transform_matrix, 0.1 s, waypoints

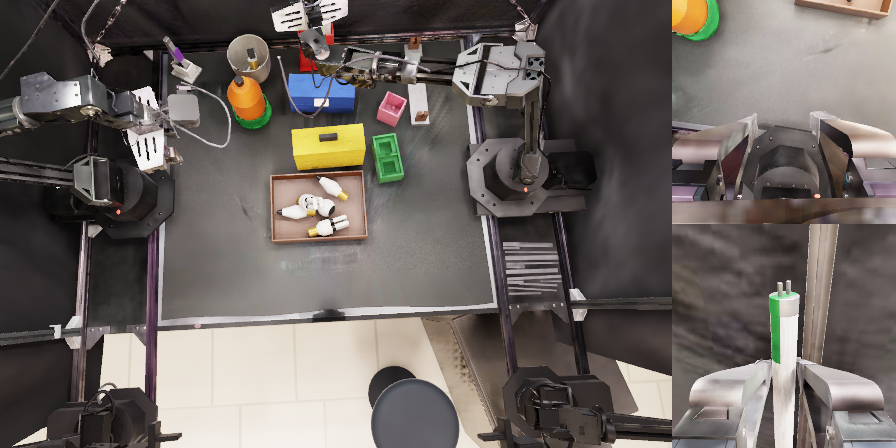R 368 18 294, 97 20 -16, 21 -98 1, 18. L 33 281 254, 3 -15 -99, -99 -15 0, 42. Camera -287 -21 1020, 19 -1 -98, -6 -100 0
right matrix: 0.153 0.207 0.966 0.368 0.038 -0.978 0.203 0.018 0.988 0.005 -0.157 0.294; gripper: 0.018
left matrix: 0.152 -0.988 0.025 0.033 -0.977 -0.154 -0.146 0.281 0.148 -0.003 -0.989 0.254; gripper: 0.042

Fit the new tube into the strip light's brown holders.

right matrix: 0.270 0.248 0.930 0.357 -0.007 -0.966 0.260 -0.011 0.963 -0.077 -0.259 0.314; gripper: 0.000
left matrix: 0.155 -0.988 0.025 0.033 -0.977 -0.157 -0.143 0.281 0.145 -0.002 -0.989 0.254
